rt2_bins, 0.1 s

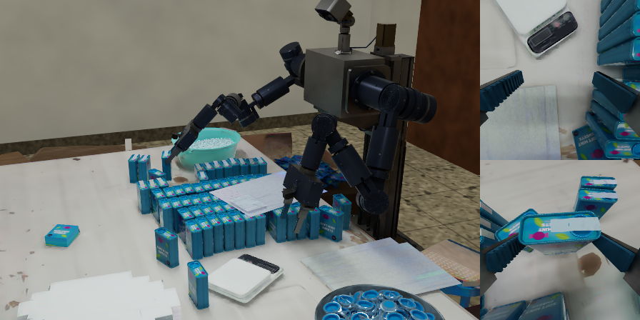R 607 -272 135, 62 -22 -75, -33 -94 0, 85. L 397 420 134, 30 0 -95, -2 -100 0, 91. Camera 1040 1739 864, -32 -88 -34, -94 34 0

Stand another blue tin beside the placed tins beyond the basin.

0 130 112 124 129 128 120 60 128 128 128 128 128 128 2
